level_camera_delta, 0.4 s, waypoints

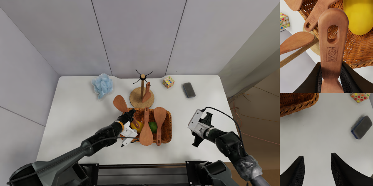R 276 715 189, -15 86 49, 43 -39 81, 35. L -45 740 239, 33 74 58, -60 64 -48, 25. Camera 915, 1 89 46, 100 -1 0

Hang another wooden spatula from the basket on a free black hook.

R500500500500500500499 L495473544495471450475
